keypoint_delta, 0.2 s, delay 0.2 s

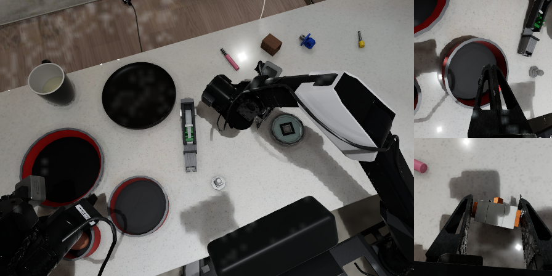R 137 683 354, 34 70 63, 82 10 -56, 43. L -220 556 64, 16 75 64, 83 -46 33, 0. Camera 718, 0 95 32, 100 0 0

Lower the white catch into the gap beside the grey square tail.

R500481499530503480459496528 L500500500500500500500500500
